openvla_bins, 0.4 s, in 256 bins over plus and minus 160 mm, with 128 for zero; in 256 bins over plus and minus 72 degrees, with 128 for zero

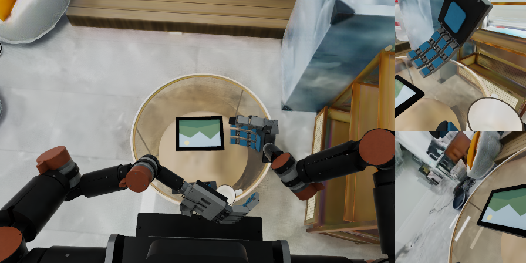R 126 -14 1119, -99 -14 5, 1 -36 -93, 138, tips -101 -34 149, -161 -196 130, -132 -215 128, -105 -236 123. L 83 206 1098, 40 -51 76, 91 20 -35, 118, tips -104 43 145, -143 183 138, -112 197 138, -81 211 137. Camera 1236, -1 -37 -93

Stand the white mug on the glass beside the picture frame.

128 128 128 128 128 128 255 128 128 128 128 128 128 128 128 128 128 128 128 128 130 133 128 128 128 210 128 128 128 128 128 128 128 128 128 128 128 128
